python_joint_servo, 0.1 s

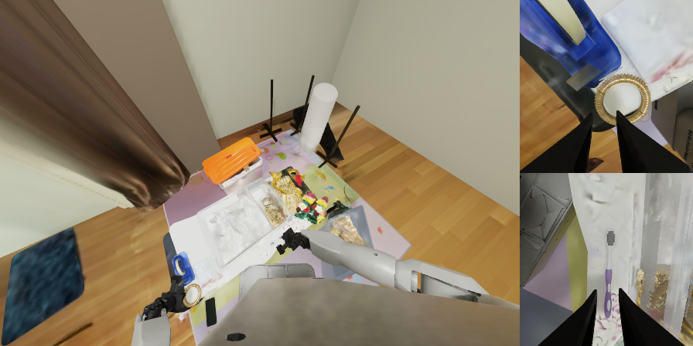R joints -14 -37 73 87 39 -12 34, 307 -46 79, 13 36 -92, 80 51 32, 26. L joints -41 2 37 -88 -29 26 47, 48 515 76, 18 -2 -98, -10 -100 0, 29. Torso joints -345. Base. Camera 160 62 1035, 55 3 -83, -1 -100 -4
right.servo_j([-0.238, -0.654, 1.278, 1.527, 0.680, -0.208, 0.589])
right.gripper.move(0.026)
left.servo_j([-0.710, 0.035, 0.643, -1.543, -0.500, 0.453, 0.815])
left.gripper.move(0.029)
torso.move(-0.345)
base.move(0.000, 0.000, 0.000)

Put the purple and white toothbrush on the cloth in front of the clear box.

right.servo_j([-0.235, -0.688, 1.274, 1.579, 0.677, -0.223, 0.603])
right.gripper.move(0.027)
left.servo_j([-0.736, 0.027, 0.647, -1.590, -0.500, 0.468, 0.828])
left.gripper.move(0.030)
